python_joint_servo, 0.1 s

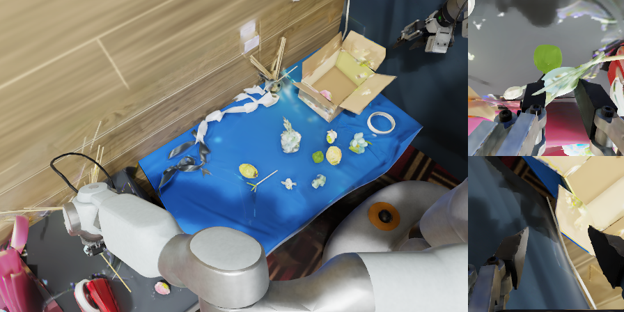R joints -111 -11 83 121 -15 8 -70, 444 -339 225, 38 -5 -92, 58 79 20, 54. L joints 143 37 -71 -38 -1 -10 47, 558 773 101, 18 50 -85, -98 14 -12, 24. Camera 192 471 897, 38 -22 -90, -61 -79 -6
right.servo_j([-1.937, -0.199, 1.441, 2.107, -0.263, 0.145, -1.225])
right.gripper.move(0.054)
left.servo_j([2.494, 0.646, -1.237, -0.665, -0.015, -0.168, 0.813])
left.gripper.move(0.024)

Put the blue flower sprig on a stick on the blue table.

left.servo_j([2.449, 0.618, -1.226, -0.755, 0.011, -0.120, 0.824])
left.gripper.move(0.000)
